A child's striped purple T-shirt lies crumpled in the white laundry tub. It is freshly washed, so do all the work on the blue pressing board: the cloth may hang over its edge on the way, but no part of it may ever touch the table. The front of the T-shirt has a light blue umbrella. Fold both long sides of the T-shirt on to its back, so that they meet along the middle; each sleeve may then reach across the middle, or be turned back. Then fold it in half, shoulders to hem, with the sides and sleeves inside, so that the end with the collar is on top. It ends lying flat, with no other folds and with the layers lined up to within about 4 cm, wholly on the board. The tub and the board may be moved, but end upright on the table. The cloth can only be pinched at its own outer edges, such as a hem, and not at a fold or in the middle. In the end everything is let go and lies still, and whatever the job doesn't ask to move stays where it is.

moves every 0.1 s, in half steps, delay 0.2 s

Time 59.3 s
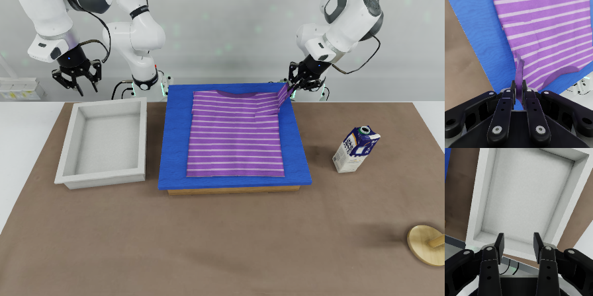C554 R393654416500600500409500459042e407586535 L562671437458590504414458530012e616593550

L504508512494498504490
L502506512494498502490
L500504510
L500500506
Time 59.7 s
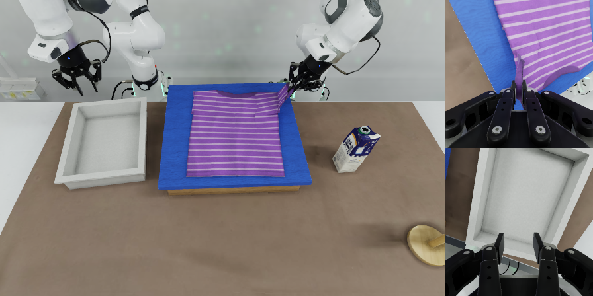C554 R393654416500600500409500459042e407586535 L562671437457590503415458531012e616594552

hold
hold
L498500496
L498502496
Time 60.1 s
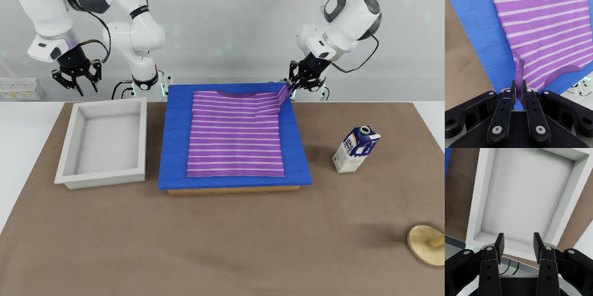C554 R393654416500600500409500459042e407586535 L563671439456590501415458531012e617596554

L498502496
L498502496
L498502496
L498502496
L498502496
L472476496504494496490
L446450496506488492490
L424426498508482486490
L412414500510480484490
L406414502512480480490
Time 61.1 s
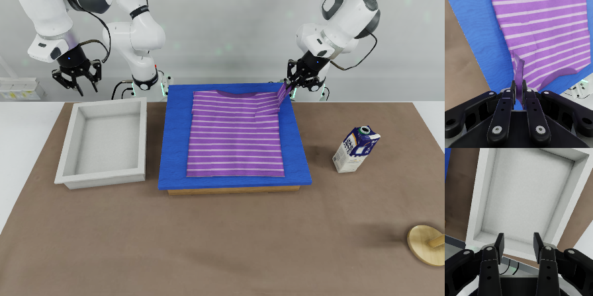C554 R393654416500600500409500459042e407586535 L557667438458591500412460526012e616595554

L406416500512478478490
L410432496512478476490
L418444490510480474490
L442460486508482476490
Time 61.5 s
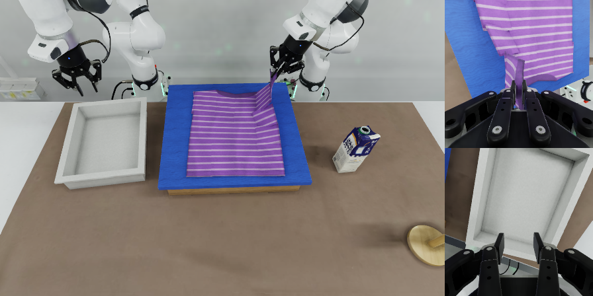C554 R393654416500600500409500459042e407586535 L541654440464593499408464514012e613594551

L444484484508482474490
L442502486508482472490
L450512488506484474490
L448526488504484476490
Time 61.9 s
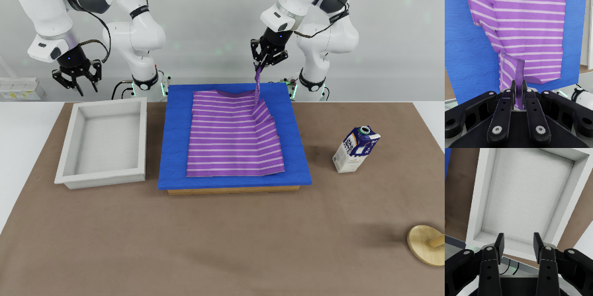C554 R393654416500600500409500459042e407586535 L528651440471596500404471504012e608591544

L448534486502484476490
L450540484500484476490
L448548484500484478490
L446556482500486478490
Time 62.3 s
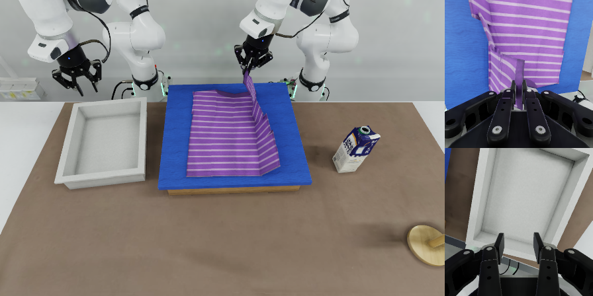C554 R393654416500600500409500459042e407586535 L518656441479598502402479495012e603589537

L452556482500486480490
L452562482498486480490
L452564482498486482490
L454564482498488482490
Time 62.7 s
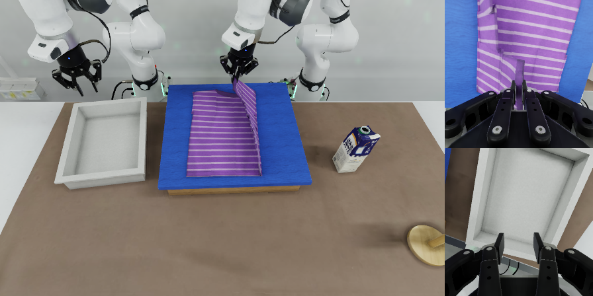C554 R393654416500600500409500459042e407586535 L509666442486599502402487487012e599587529

L456566482498490484490
L460562482498490486490
L464556480500492488490
L474538482500494490490
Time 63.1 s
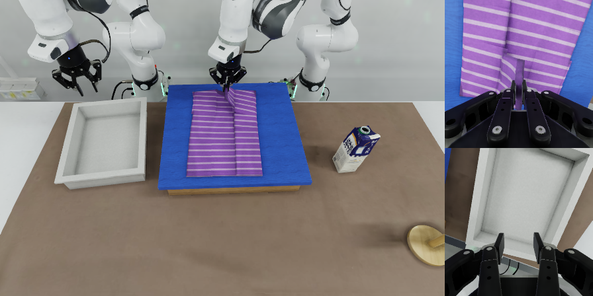C554 R393654416500600500409500459042e407586535 L502677442493600501402493481012e596587519

L480530482498496492490
L486526480496496492490
L490524482496496492490
L492520484496498492490
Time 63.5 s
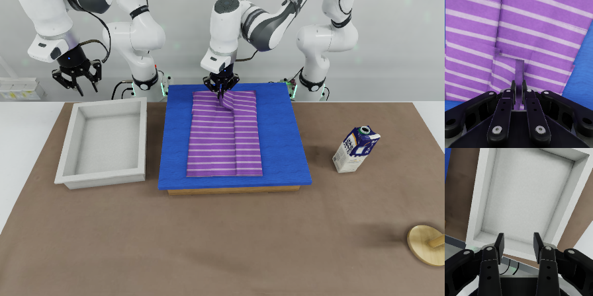C554 R393654416500600500409500459042e407586535 L498684442495600502403496478012e595587509

L492516484496498492490
L492512484494498494490
L492512484494498494490
L494512484494500494490
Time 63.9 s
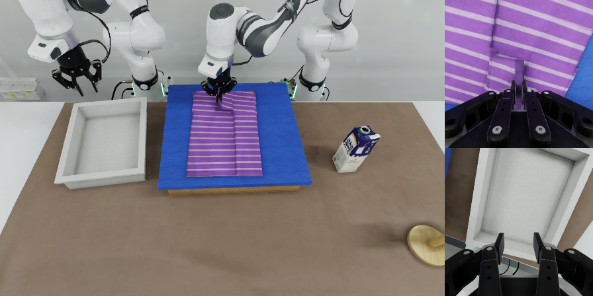C554 R393654416500600500409500459042e407586535 L497688442497600503403498476012e594587504

L494510484496500494490
L496506486496500496490
L496500486496500496490
L498498486494500496490
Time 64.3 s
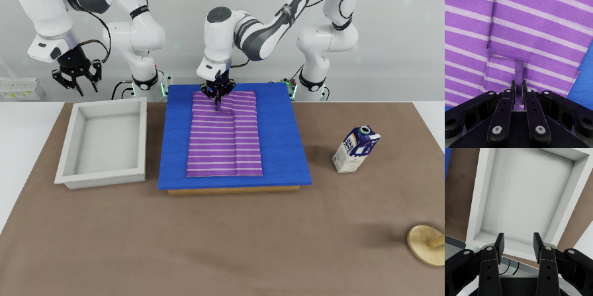C554 R393654416500600500409500459042e407586535 L496690441498600503403499475012e594588501

L500494486494502496490
L500494486494502494490
L500494486494502494490
L500496490496500496490
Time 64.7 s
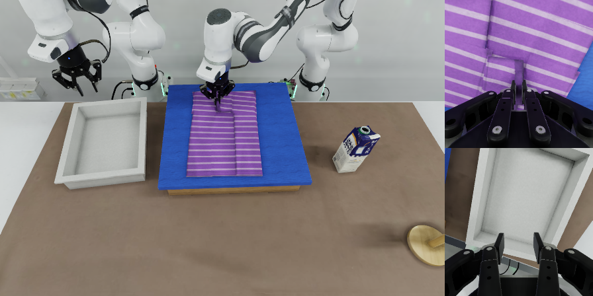C554 R393654416500600500409500459042e407586535 L496690441498600502403499475012e594588499

L502498494
L504500496
L504500498
L504498500
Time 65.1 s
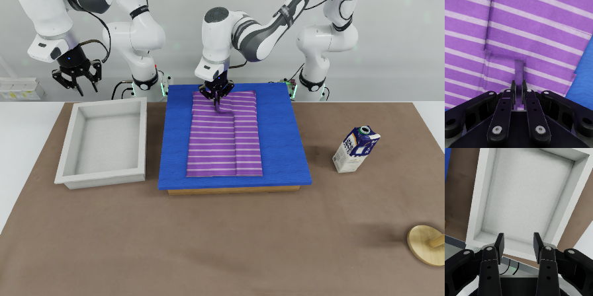C554 R393654416500600500409500459042e407586535 L495690440499600501403499475012e594588498

hold
hold
hold
L502500500498500500520
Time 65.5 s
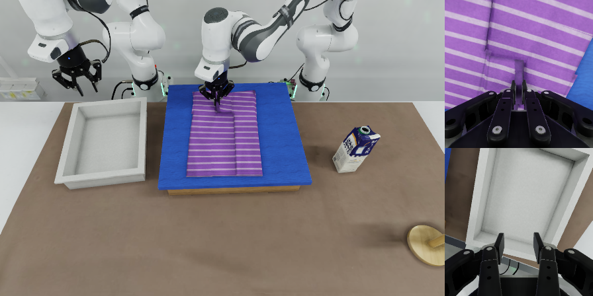C554 R393654416500600500409500459042e407586535 L495690440500600501403500475012e594588498

L502500500498500500520
L502500500498500500520
L502500500498500500512
hold
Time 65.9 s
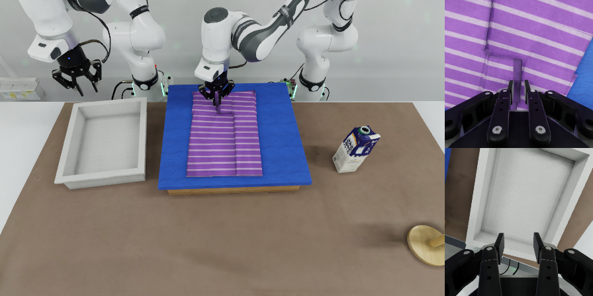C554 R393654416500600500409500459042e407586535 L495690440500600501403500475032e594588498

hold
hold
hold
hold
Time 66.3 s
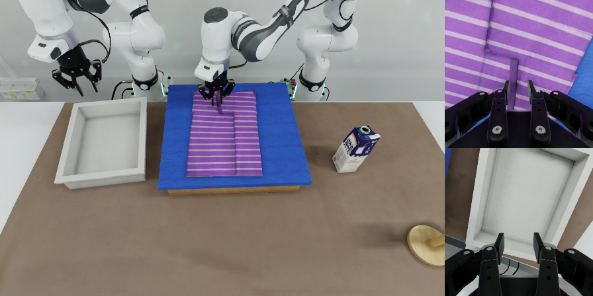C554 R393654416500600500409500459042e407586535 L495690440500600501403500475032e594588498

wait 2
R504502502 L508470498
R510504502500502500500 L512442500
R514504502 L516422502
R538510502500508502500 L534412508502502500510
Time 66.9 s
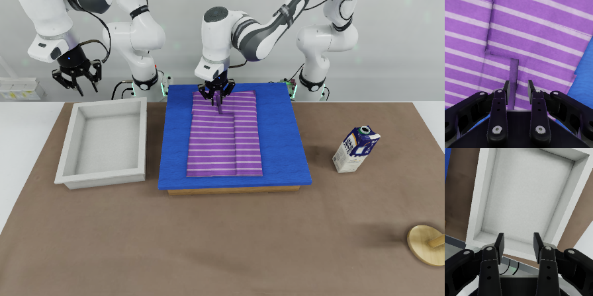C554 R393654416500600501409501459042e407586535 L496688439500600499403500475032e594588500

R558514504500512502500 L550412512504502500510
R568518506498514502500 L558422512504502502510
R578522508498516502500 L568428512
R584522508498518500500 L576436514
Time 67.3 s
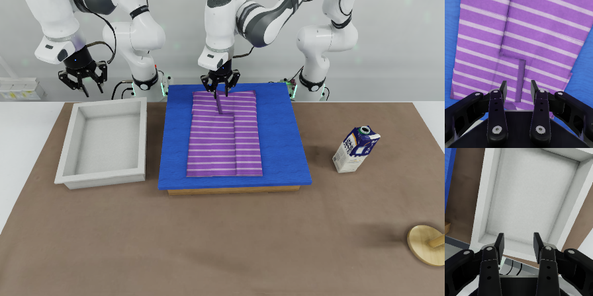C554 R399656417500600501408500461042e408586536 L501677439501600498403501474042e595587511

R590524510500518500500 L580444516504504504500
R594524510500518500500 L582446520504504504500
R596524508500518500500 L580446524504504504500
R594524508498518500500 L576448526506504506500
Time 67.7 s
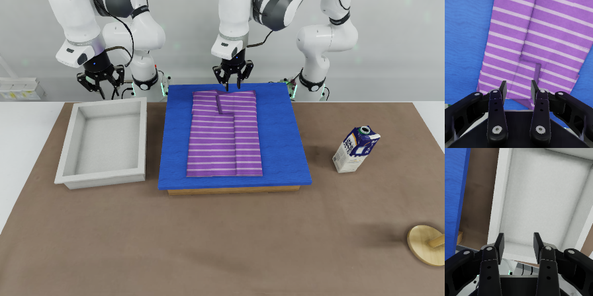C554 R412660418500600501405500468042e410587537 L513667438502600498403502474042e596587524

R594522508498518500500 L576446528506504506500
R596524508498518500500 L574448526506504508500
R594522508500518500500 L572448526506504508500
R594524508500516500500 L572452528506506508500
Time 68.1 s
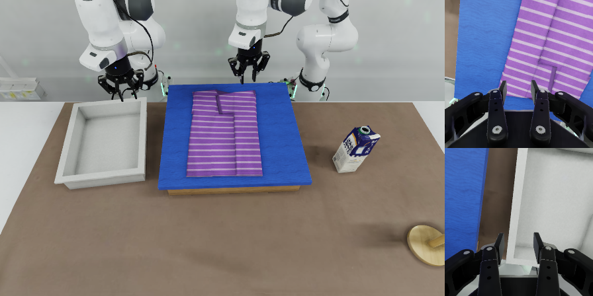C554 R426664419500600500403500476042e411587537 L526659438504600497404503473042e598589534

R592524506500516500500 L574454528506506510500
R590526504500516500500 L570458528508506510500
R582528500502514500500 L574468528508506510500
R576530498502514498500 L578476528508506510500
